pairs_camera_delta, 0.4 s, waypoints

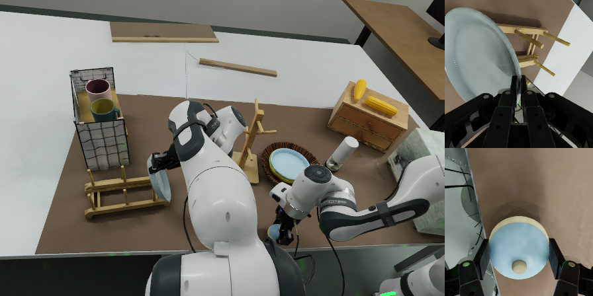R 196 301 1052, -19 67 72, 1 -73 68, 66. L -219 69 946, -76 45 46, -57 -15 -81, 7. Camera 966, 18 -65 -74

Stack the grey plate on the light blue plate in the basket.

R: position x=+30 y=-59 z=-13 rotation rx=+0.5 ry=+3.2 rz=+2.9 grip=-40 | L: position x=+0 y=+0 z=+0 grip=-7
